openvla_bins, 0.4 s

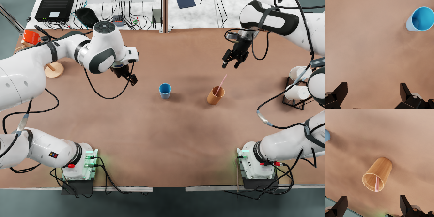R 381 -231 934, -22 72 66, 91 -10 41, 89. L -193 -147 870, 1 35 94, 85 50 -20, 89. Camera 1038, -1 -36 -93

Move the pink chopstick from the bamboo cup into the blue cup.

128 128 128 128 128 128 255 128 128 128 128 128 128 255
